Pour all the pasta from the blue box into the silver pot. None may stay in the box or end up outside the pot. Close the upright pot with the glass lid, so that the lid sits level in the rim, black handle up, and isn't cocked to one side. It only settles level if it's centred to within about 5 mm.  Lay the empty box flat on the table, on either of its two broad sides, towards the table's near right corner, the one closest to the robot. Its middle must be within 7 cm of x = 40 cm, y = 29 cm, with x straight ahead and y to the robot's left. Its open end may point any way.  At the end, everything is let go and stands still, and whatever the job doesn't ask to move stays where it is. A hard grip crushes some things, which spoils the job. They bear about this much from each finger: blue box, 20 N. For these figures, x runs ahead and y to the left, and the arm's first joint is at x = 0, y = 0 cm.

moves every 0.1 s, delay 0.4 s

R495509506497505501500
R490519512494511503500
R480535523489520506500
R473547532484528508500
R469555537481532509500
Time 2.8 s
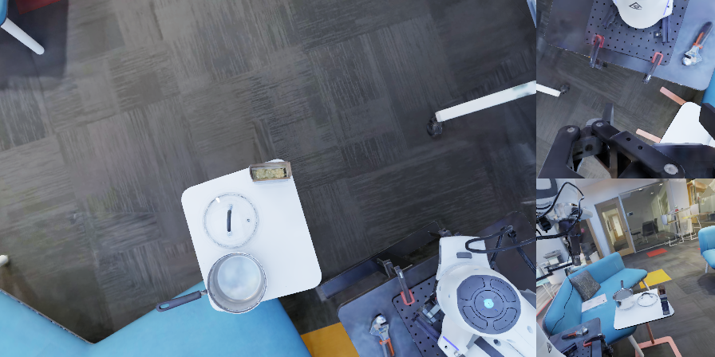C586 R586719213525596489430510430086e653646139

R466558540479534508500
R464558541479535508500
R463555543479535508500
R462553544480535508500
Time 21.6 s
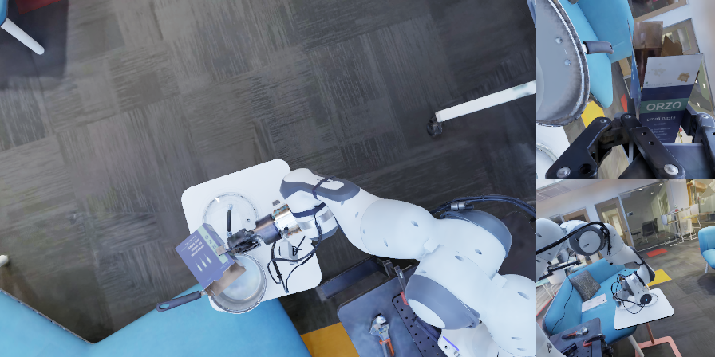C586 R466802218412511454475406525044e580692226

R498502501504500503500
R497504502507500506500
R496507502513499510500
R495509502518499514500
R495508500520499517500
R496508499521499519500
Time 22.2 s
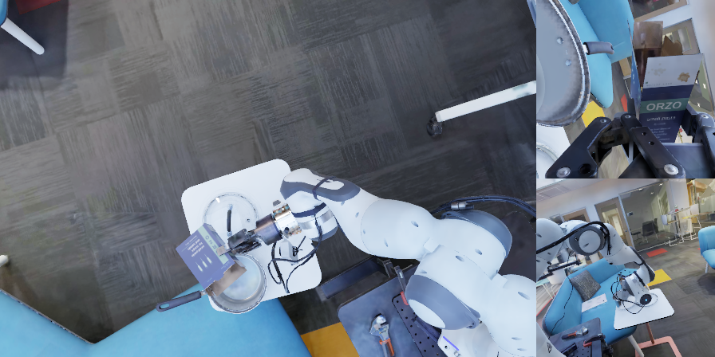C586 R466802218412511454476406523044e580692226

R496505499521500520500
R495502500521500520500
R495498500521501520500
R495496500522501520500
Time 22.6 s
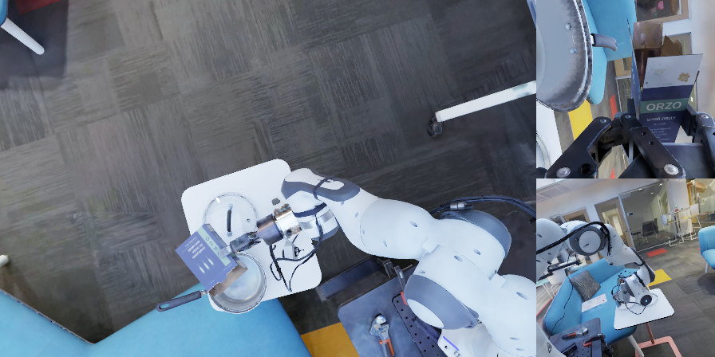C586 R467802218412509453488401504044e580692226

R497495498522501520500
R498495497521501520500
R501497495521500520500
R503498493521500520500
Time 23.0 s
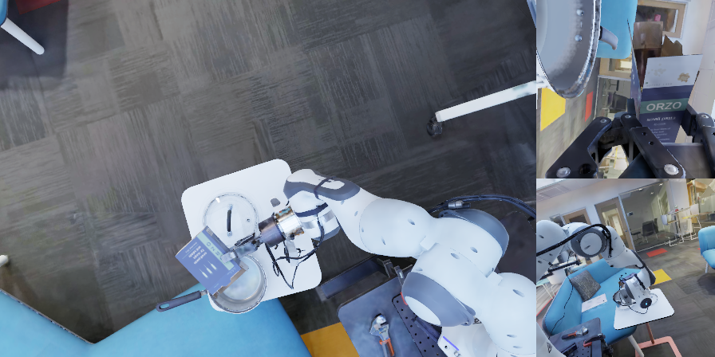C586 R467801216412504452505402483044e579694226

R504499491522499520500
R505499489522499520500
R506498488522498520500
R506498487522498519500
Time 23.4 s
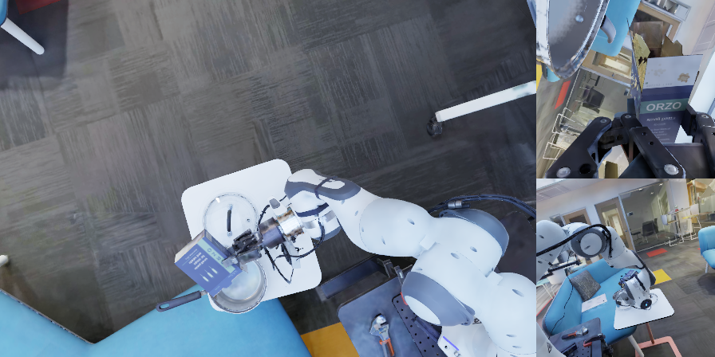C586 R468798214413499451522410462044e579694226

R505500491516499514500
R504501492514499513500
R505500492513498512500
R505500491513498512500
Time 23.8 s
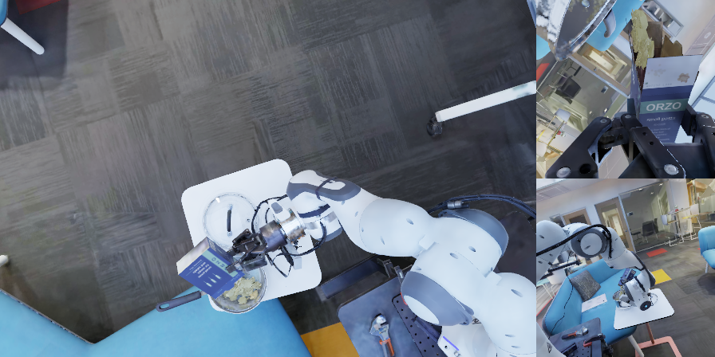C586 R469796211414495449538425445044e579694226

R504500493511499510500
R504500492511499510500
R505500492512499511500
R505500492511498510500
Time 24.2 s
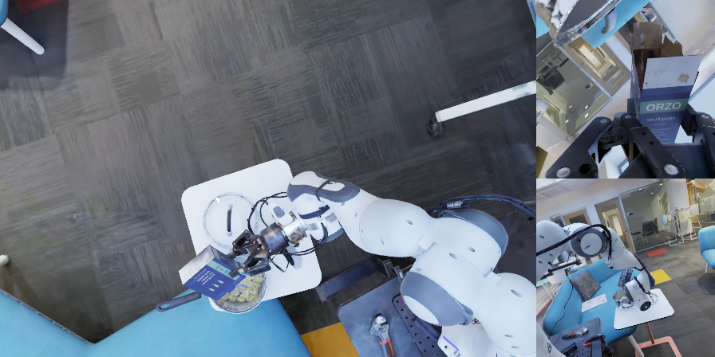C586 R471796209416493446546437437044e579694226

R504500495508499508500
R503500497505500506500
R502500498503500504500
R501501498502500504500
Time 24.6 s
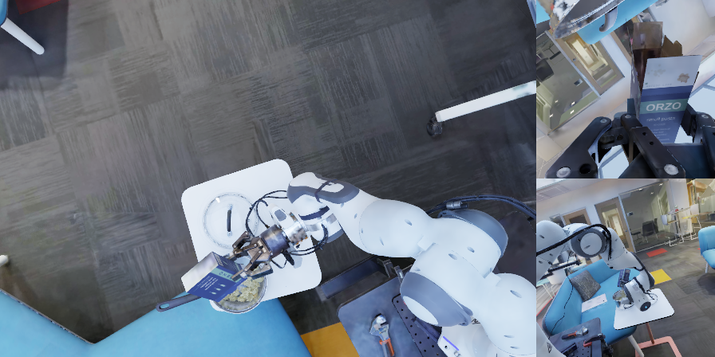C586 R472795207417492444551447432044e579694226

R501501499502500503500
R501501499502500503500
hold
hold
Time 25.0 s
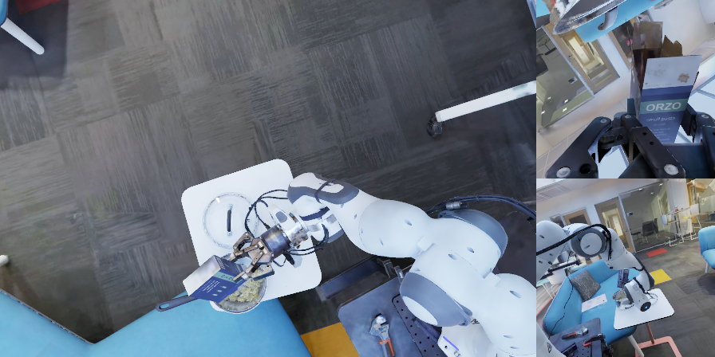C586 R472795206418492444552450431044e579694226

hold
R499502500
R499502500
R499502500
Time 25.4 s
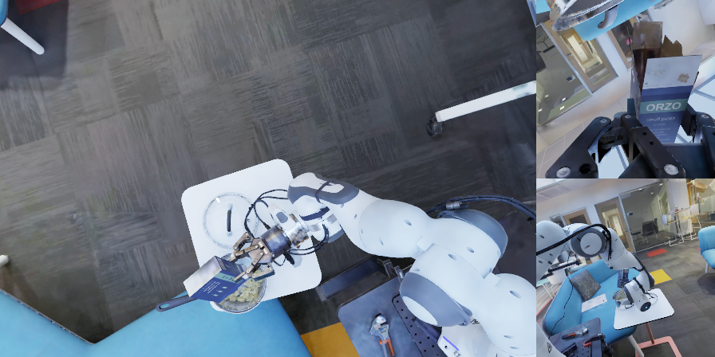C586 R473795206418491444553453430044e579694226

hold
hold
R498500501
R498500502
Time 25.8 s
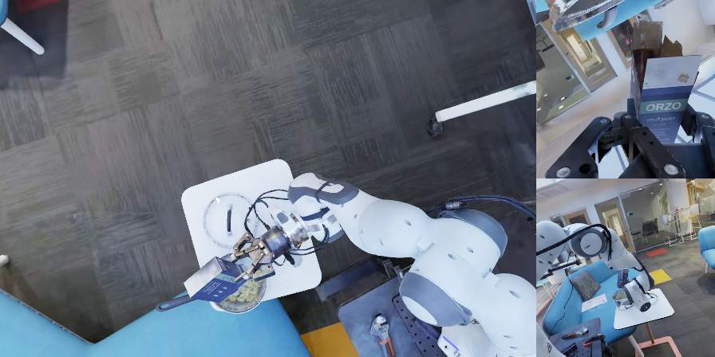C586 R473795206418491444553453430044e579695226

R498500502
R498500502
hold
hold
hold
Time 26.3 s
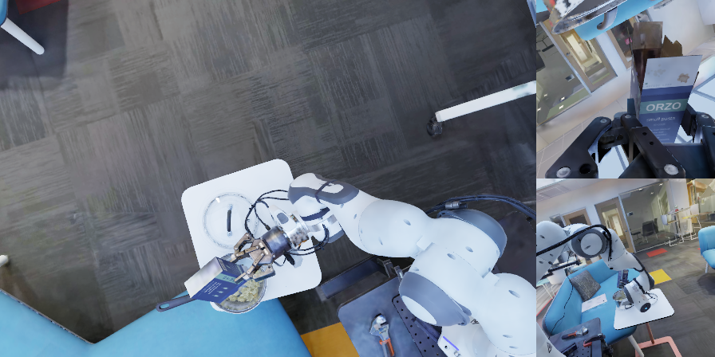C586 R473795206418490444554453430044e579695226

hold
hold
hold
R510495502496500497500
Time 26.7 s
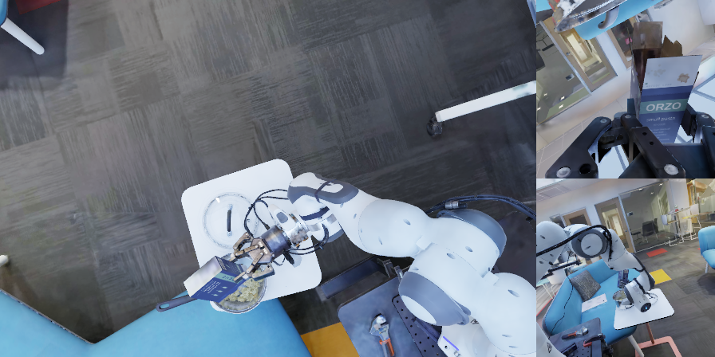C586 R472796206418490444553453430044e579695226

R520490505493500494500
R534488508488500491500
R547486512485500488500
R547485512485500488500
R549490512485500487500
R550496510484500486500
R545499507485500487500
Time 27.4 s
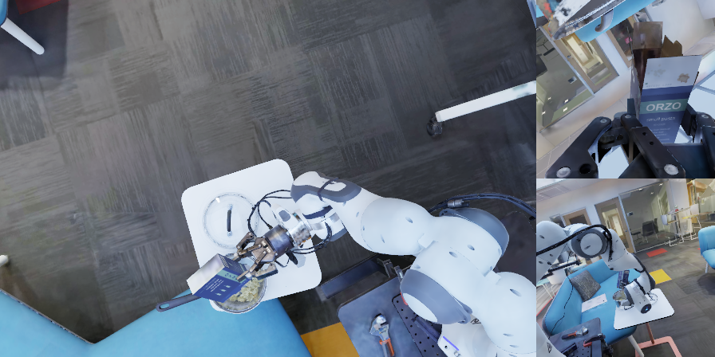C586 R477796208418490444551444435044e581694228

R545505506485500487500
R544509506484500487500
R542511506485500487500
R543513508484501487500
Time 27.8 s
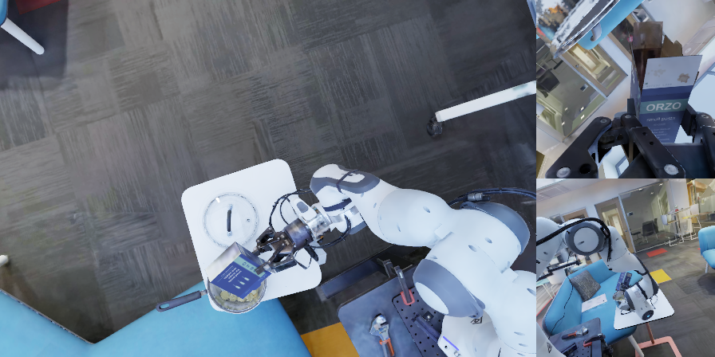C586 R490797212417492445544429444044e586691231

R543515509483501487500
R541515508484501488500
R541517509483501489500
R542518509483501488500
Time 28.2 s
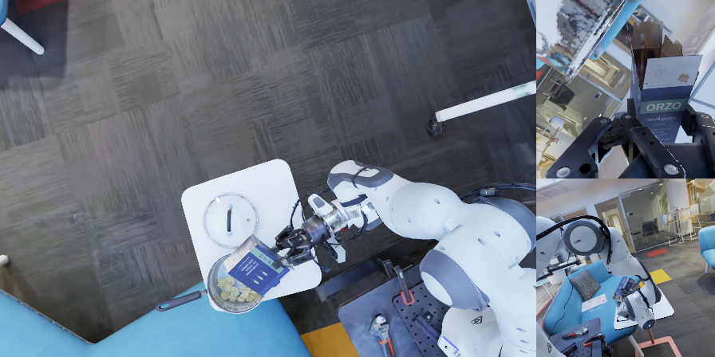C586 R502802215416495445534417455044e590691233

R540518509483501489500
R540518509483501489500
R540519509483501488500
R538518509483501489500
